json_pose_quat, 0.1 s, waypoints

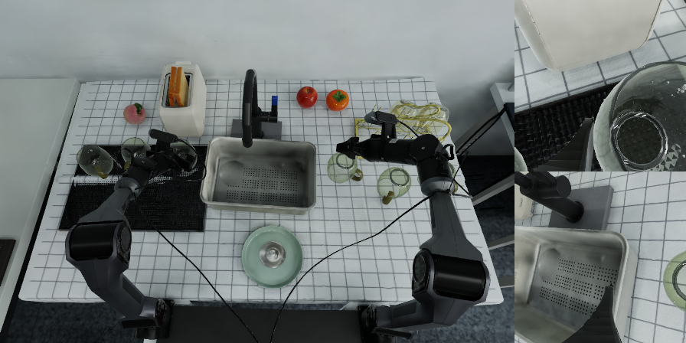R 423 -227 208, 44 52 -73, 17 -85 -50, 65. L 469 282 79, 63 -20 -75, -29 -96 1, 89. Camera 9 -1 937, 42 3 -91, 3 -100 -2
{"right": {"position": [0.423, -0.227, 0.208], "rotation": [0.272, -0.931, -0.023, -0.242], "gripper": 0.065}, "left": {"position": [0.469, 0.282, 0.079], "rotation": [0.059, 0.924, -0.135, 0.352], "gripper": 0.089}}

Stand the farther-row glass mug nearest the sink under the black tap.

{"right": {"position": [0.430, -0.202, 0.215], "rotation": [0.336, -0.919, 0.070, -0.192], "gripper": 0.038}, "left": {"position": [0.472, 0.280, 0.093], "rotation": [0.062, 0.920, -0.144, 0.359], "gripper": 0.048}}
